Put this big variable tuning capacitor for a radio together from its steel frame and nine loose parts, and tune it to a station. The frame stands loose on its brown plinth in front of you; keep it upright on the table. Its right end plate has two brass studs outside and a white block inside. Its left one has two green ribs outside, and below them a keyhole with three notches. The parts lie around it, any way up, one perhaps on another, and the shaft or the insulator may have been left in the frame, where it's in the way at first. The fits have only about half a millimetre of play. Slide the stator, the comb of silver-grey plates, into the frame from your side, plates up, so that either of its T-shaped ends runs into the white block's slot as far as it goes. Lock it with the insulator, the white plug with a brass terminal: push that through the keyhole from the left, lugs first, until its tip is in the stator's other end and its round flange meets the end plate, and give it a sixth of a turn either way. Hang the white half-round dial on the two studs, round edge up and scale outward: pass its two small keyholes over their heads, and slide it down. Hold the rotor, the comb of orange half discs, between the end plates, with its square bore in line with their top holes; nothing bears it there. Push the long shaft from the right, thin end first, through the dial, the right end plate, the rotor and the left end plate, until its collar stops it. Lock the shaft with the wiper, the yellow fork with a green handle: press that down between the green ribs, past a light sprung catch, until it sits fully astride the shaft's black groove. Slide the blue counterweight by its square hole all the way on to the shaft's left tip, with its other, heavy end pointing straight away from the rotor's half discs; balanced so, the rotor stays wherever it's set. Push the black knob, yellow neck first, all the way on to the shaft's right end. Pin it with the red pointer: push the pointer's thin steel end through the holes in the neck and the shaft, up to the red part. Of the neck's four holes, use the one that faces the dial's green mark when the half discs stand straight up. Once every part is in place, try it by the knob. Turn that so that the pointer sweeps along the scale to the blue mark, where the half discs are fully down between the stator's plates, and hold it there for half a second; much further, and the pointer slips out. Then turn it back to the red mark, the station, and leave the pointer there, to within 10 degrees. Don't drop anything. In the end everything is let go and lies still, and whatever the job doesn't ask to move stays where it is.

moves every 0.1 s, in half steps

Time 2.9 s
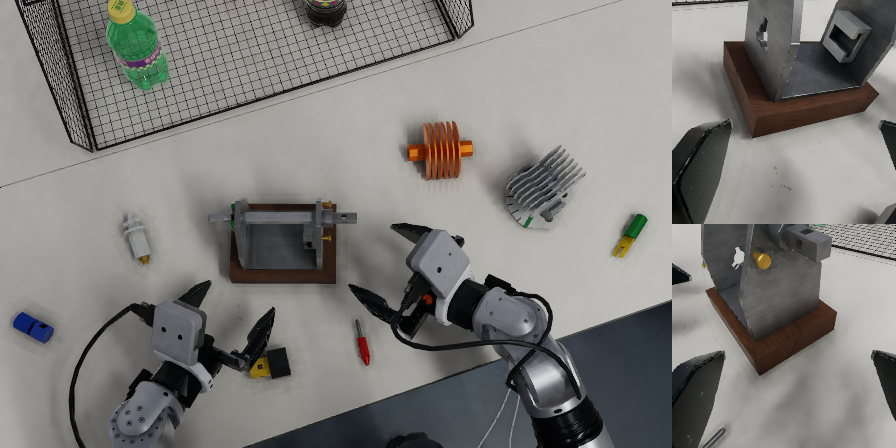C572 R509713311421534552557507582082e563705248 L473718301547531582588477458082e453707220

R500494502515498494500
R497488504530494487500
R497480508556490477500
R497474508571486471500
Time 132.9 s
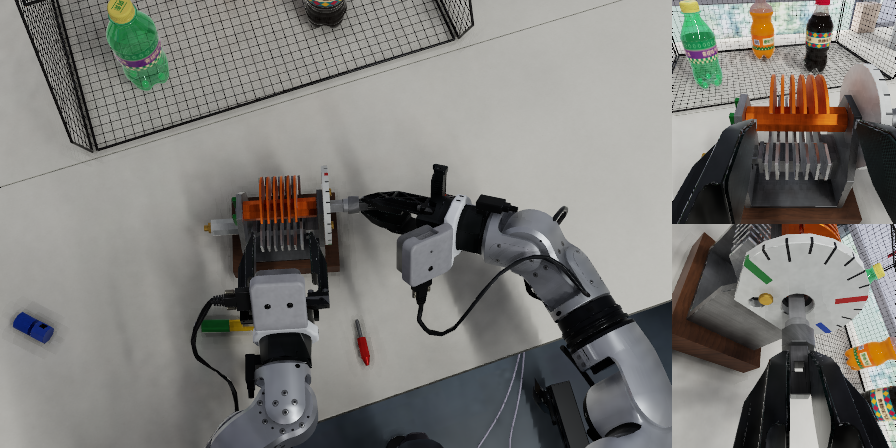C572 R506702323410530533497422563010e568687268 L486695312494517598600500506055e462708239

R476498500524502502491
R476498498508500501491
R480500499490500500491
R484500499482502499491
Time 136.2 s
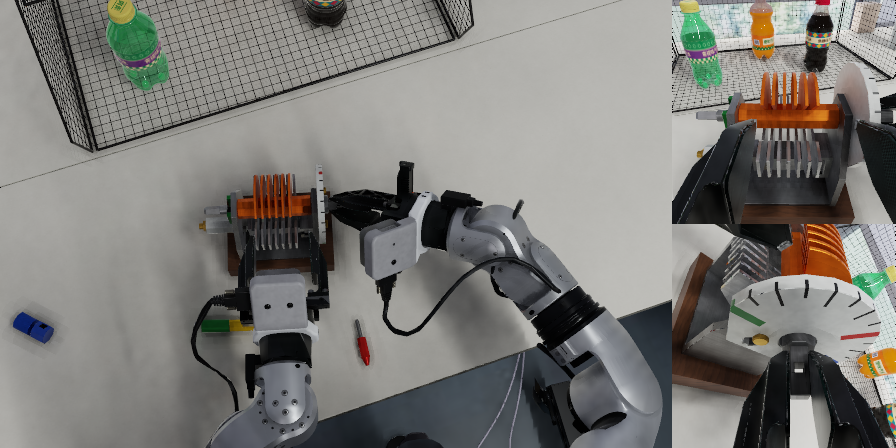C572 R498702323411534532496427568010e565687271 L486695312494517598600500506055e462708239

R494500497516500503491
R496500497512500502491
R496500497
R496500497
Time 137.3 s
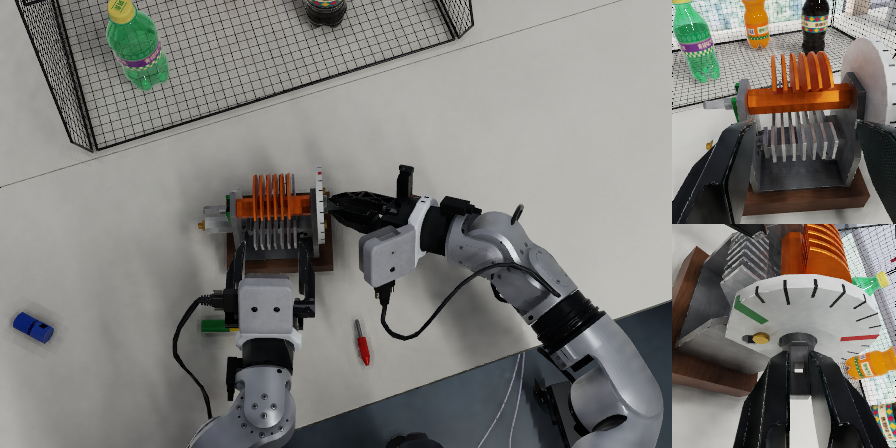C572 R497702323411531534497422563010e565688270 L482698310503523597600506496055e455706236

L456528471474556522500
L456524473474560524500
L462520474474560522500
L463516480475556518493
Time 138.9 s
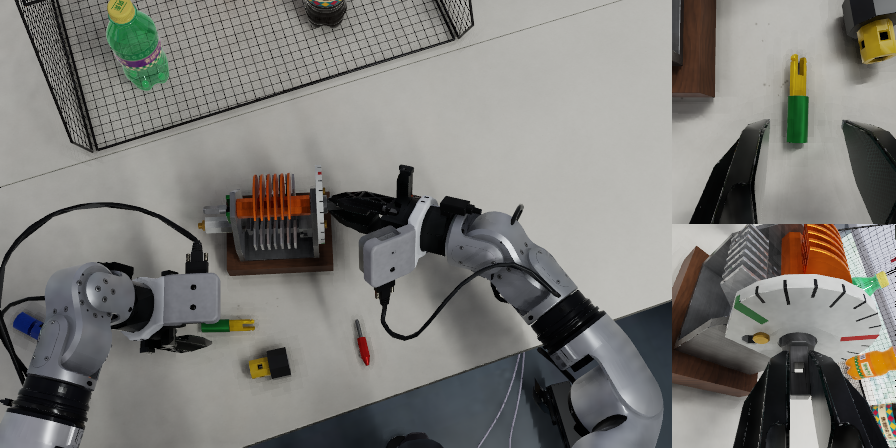C572 R497702323411531534497422563010e565688270 L464722294551586502503500400040e435678247

L493504505
L491492509
L494488509
L494488509
L494488509
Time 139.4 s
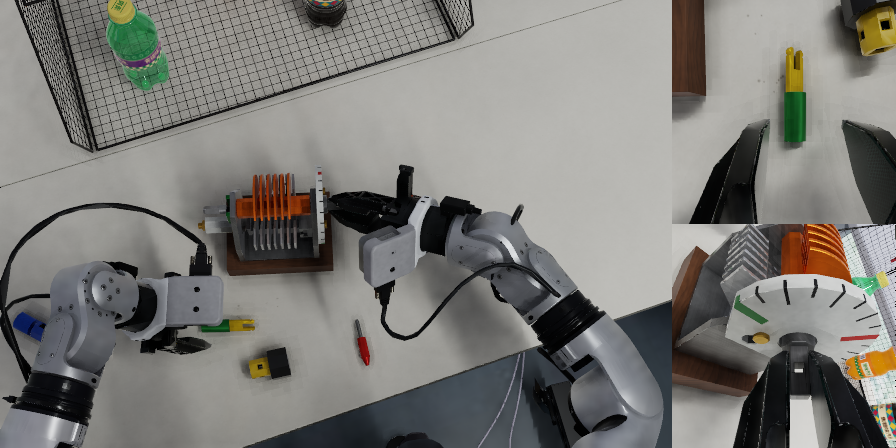C572 R497702323411531534497422563010e565688270 L464722293550587500502499400040e435678248

L494490509
L497492508
L497494506
L500496502
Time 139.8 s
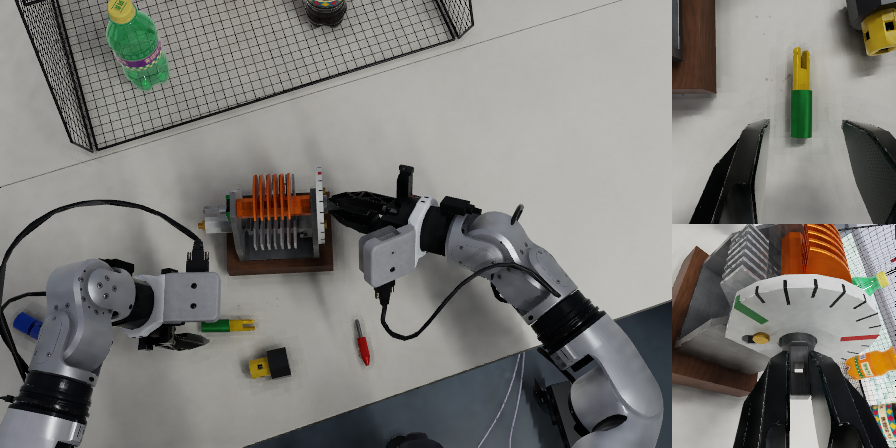C572 R497702323411531534497422563010e565688270 L463721294550587502503501400040e435678248

hold
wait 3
L506512499500500498500
L512522500
L516528499501500496500
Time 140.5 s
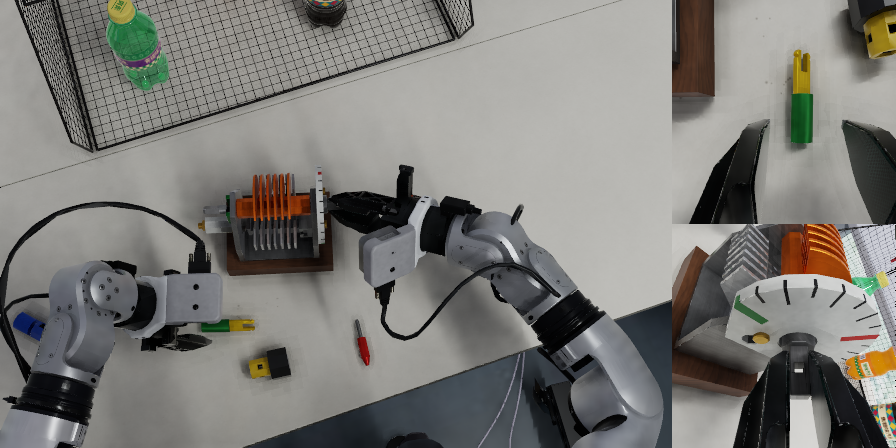C572 R497702323411531534497422563010e565688270 L464723294551586502503501400040e435679248

L512526500
L509524497
L510520500
L511520498e501496504
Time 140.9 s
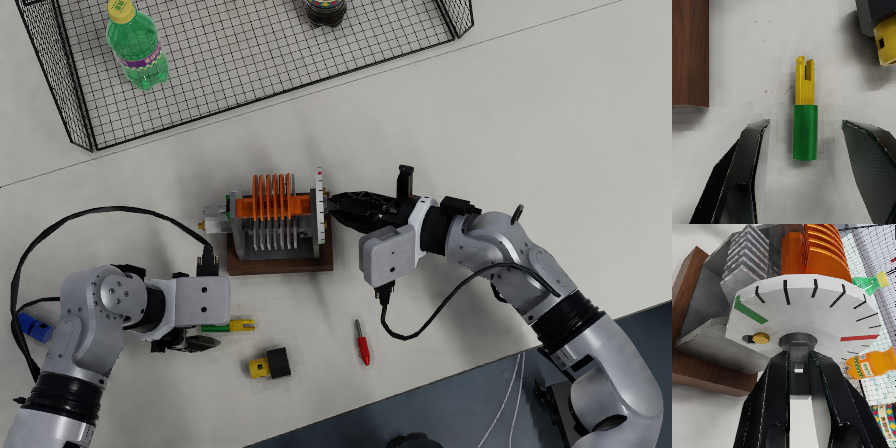C572 R497702323411531534497422563010e565688270 L466726295551586503503502400040e436680248

L511522498e501496506
L509520495
L507514497
L507508497
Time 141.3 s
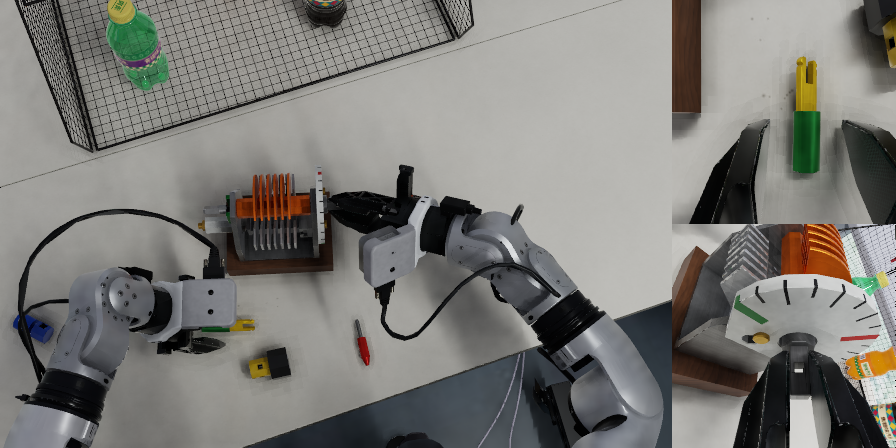C572 R497702323411531534497422563010e565688270 L467728295551586503503502400040e436680249

L504504499498502498460
L504504499498502498460
L502504498498500498475
L503504496500500500487
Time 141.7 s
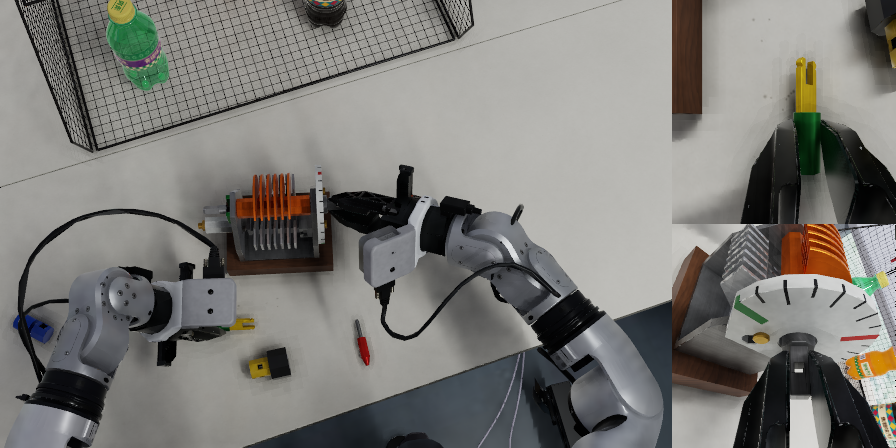C572 R497702323411531534497422563010e565688270 L467728295552586503503502400014e436680249

L503504496498500500487
L501502496498500500487
L500502498
hold
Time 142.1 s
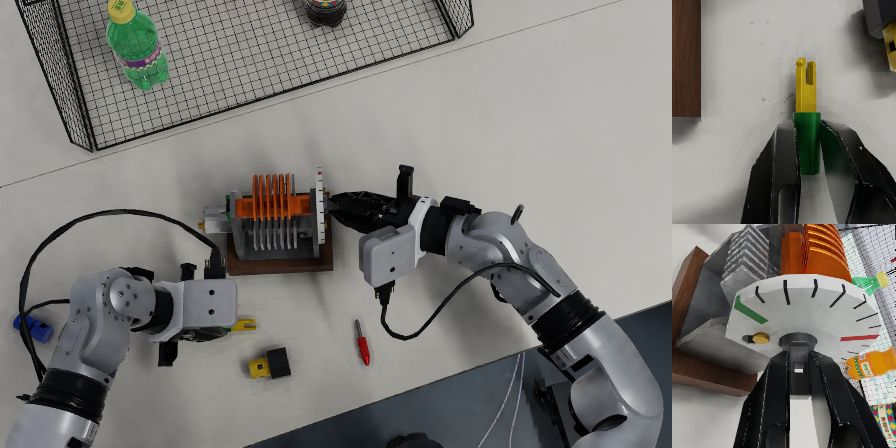C572 R497702323411531534497422563010e565688270 L467728295552586503503502400014e436680249

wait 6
L498490498
L498478500
L500464502511502508490
L501454508522504514490
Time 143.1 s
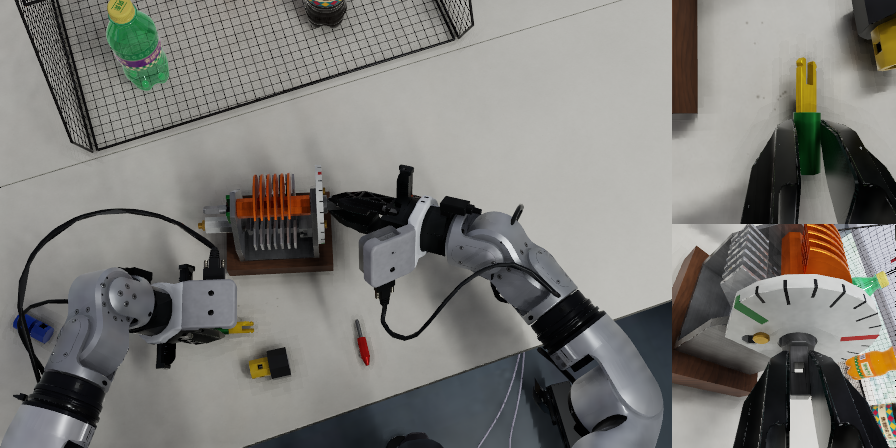C572 R497702323411531534497422563010e565688270 L467726294549587503503502400014e435678248

L501440516543506525490
L500430524557508535490
L501420531570512544490
L505418533576516544490
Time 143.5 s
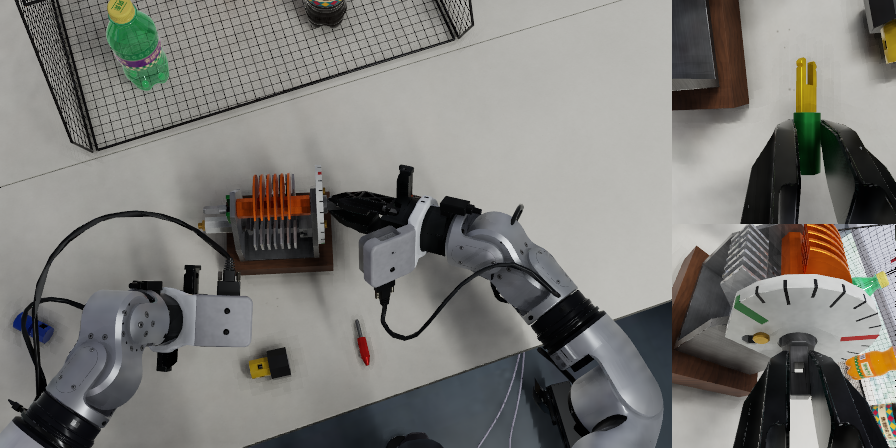C572 R497702323411531534497422563010e565688270 L466717296534591524496527404014e432672244

L505418535578520545490
L502420537578524545490
L504420539578530545490
L502426537576532546490
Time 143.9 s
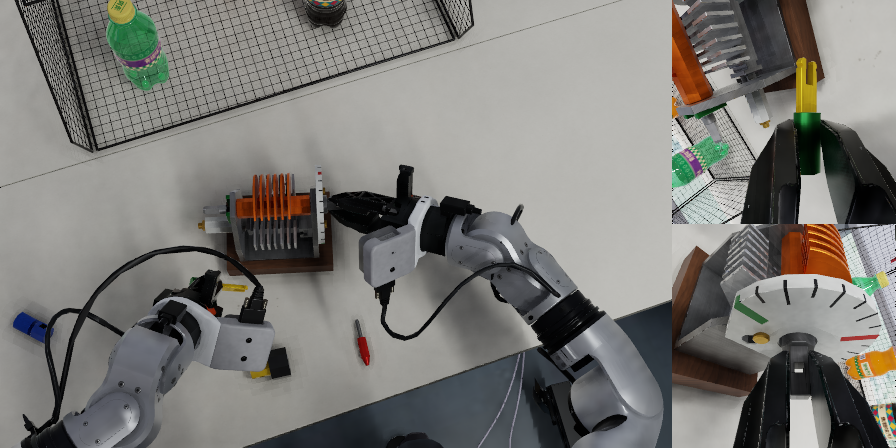C572 R497702323411531534497422563010e565688270 L467705301517580558473560425014e430668241

L504428537574538546490
L507430535569542547490
L507434535565546549490
L509438534561550548490
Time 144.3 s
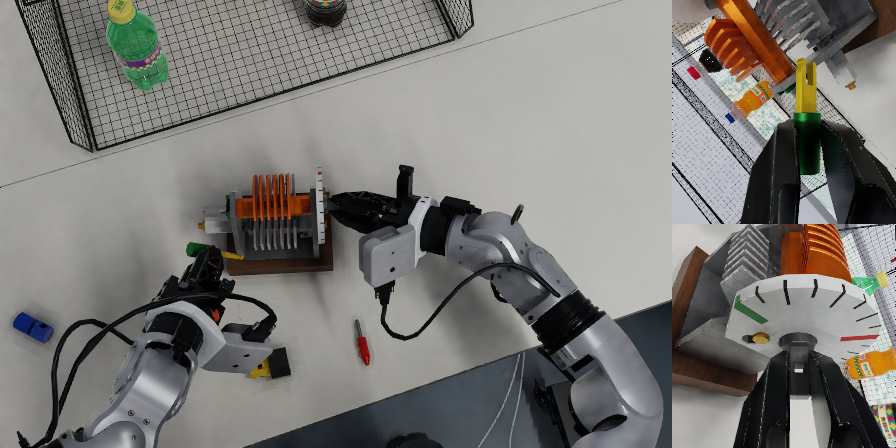C572 R497702323411531534497422563010e565688270 L468693308517551584438572469014e429664237

L509446534555554549490
L507450532550556553490
L507456532544558556490
L503462531540558557490
